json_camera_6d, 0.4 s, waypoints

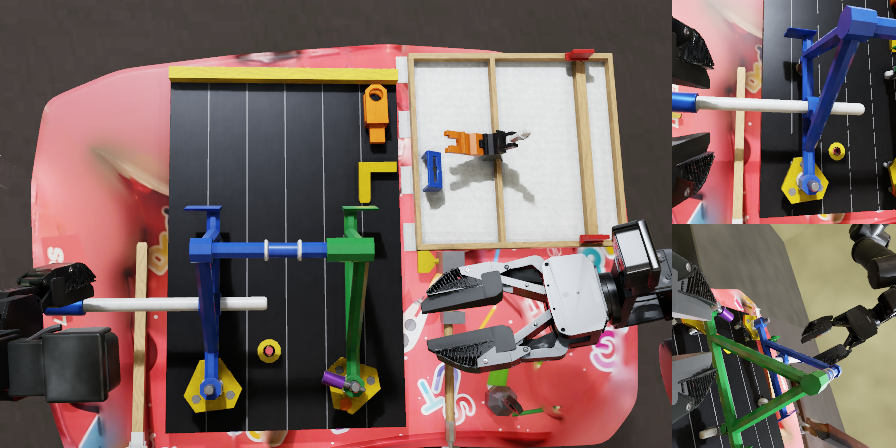R 102 103 738, -97 19 14, -11 -89 44, 30. L -245 93 712, 20 -4 98, 4 100 3, 40. Camera 858, 8 -14 -99
{"right": {"position": [0.102, 0.103, 0.738], "rotation": [-0.211, -0.414, -0.885, -0.107, -0.891, 0.442], "gripper": 0.030}, "left": {"position": [-0.245, 0.093, 0.712], "rotation": [0.980, -0.032, -0.199, 0.039, 0.999, 0.033], "gripper": 0.040}}

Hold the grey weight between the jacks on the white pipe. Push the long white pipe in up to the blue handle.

{"right": {"position": [0.145, 0.127, 0.734], "rotation": [-0.361, -0.084, -0.929, -0.227, -0.958, 0.175], "gripper": 0.034}, "left": {"position": [-0.293, 0.084, 0.708], "rotation": [0.906, -0.078, -0.417, 0.019, 0.989, -0.144], "gripper": 0.042}}
